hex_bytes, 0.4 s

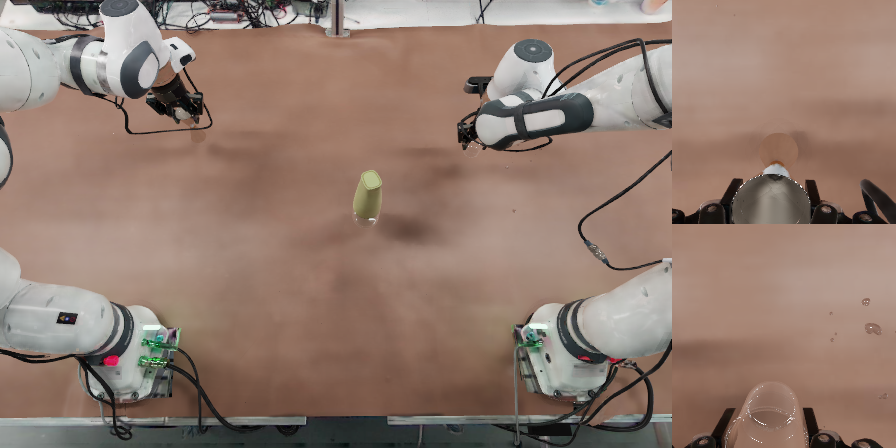R 375 946 574, 1 100 1, 100 -1 1, 47. L -400 898 627, 0 100 0, 100 0 1, 45. Camera 1043, 0 94 34, 100 0 0

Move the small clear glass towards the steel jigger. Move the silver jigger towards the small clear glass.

7D95F87FA800800800ED3780A427FD800800800F06
